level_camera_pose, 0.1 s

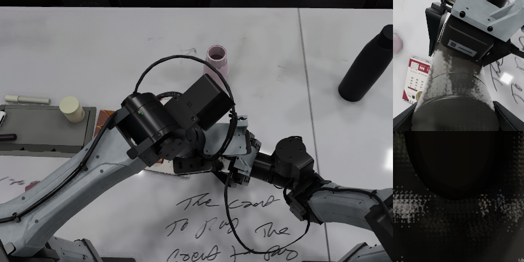R 32 766 302, -89 22 41, 33 -33 88, 80. L 2 641 263, 26 93 28, 10 26 -96, 59. Camera 900, -1 91 42, 100 1 0
R508691325411522541533467588080 L501660316526593528510526404059

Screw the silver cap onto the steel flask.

R508690325411520540533466588040 L500659315525593528484533407055
